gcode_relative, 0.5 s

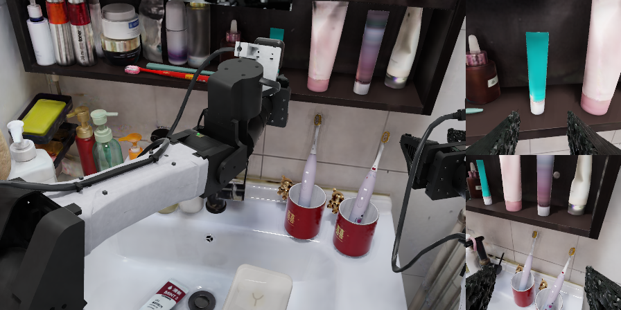R 294 -200 382, 92 38 -9, 38 -92 1, 72. L 415 39 391, 99 -14 2, -14 -99 1, 41. Camera -252 0 717, 80 11 -59, 16 -99 3

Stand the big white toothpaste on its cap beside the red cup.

T2 G91 G1 X-25.2 Y28.6 Z-105.1 A16.8 B17.8 C4.7 S41.7
